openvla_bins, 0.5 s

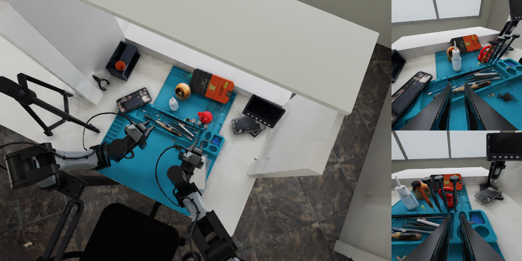R 12 52 1027, 41 -84 37, 91 42 -6, 20. L -187 -22 1025, 64 -63 44, 73 67 -10, 24. Camera 1098, 0 -20 -98

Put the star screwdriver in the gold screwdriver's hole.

132 117 136 128 128 128 51 130 130 127 136 133 111 49
